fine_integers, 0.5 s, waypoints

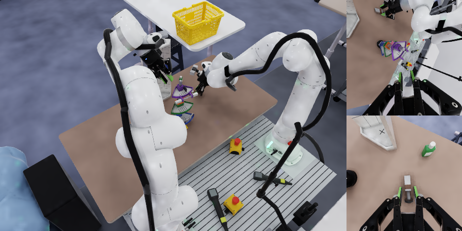R 530 -213 31, 36 26 -90, 59 -81 0, 40. L 411 96 395, -49 -32 -81, -59 -57 58, 30. Camera -274 578 1171, 50 -38 -78, -60 -80 0
53046,-21319,3078,-27826,-9080,-6482,3970,41107,9570,39455,23547,-10492,-4461,2990

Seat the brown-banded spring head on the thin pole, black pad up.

53510,-21047,2019,-27791,-9181,-6448,13,41107,9569,39456,23550,-10490,-4459,3036
